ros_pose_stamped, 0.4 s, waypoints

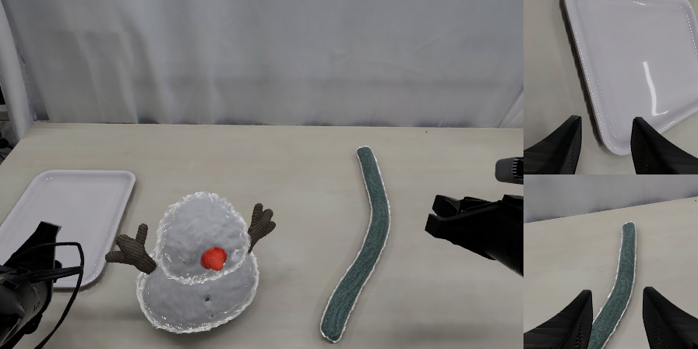R 327 -263 171, 90 14 -42, 8 -98 -16, 33. L 257 281 74, 62 32 -72, 79 -27 55, 34. Camera 5 -2 498, 75 -2 -66, 1 -100 3
right_pose: {position: {x: 0.3273, y: -0.2631, z: 0.1710}, orientation: {x: -0.842, y: 0.007, z: -0.532, w: 0.089}}
right_gripper: {position: 0.0334}
left_pose: {position: {x: 0.2569, y: 0.2808, z: 0.0744}, orientation: {x: 0.711, y: 0.597, z: 0.364, w: 0.083}}
left_gripper: {position: 0.0338}

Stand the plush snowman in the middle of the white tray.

right_pose: {position: {x: 0.3274, y: -0.2687, z: 0.1703}, orientation: {x: -0.845, y: 0.025, z: -0.526, w: 0.089}}
right_gripper: {position: 0.0344}
left_pose: {position: {x: 0.2254, y: 0.2170, z: 0.1015}, orientation: {x: 0.820, y: 0.363, z: 0.414, w: 0.157}}
left_gripper: {position: 0.0343}
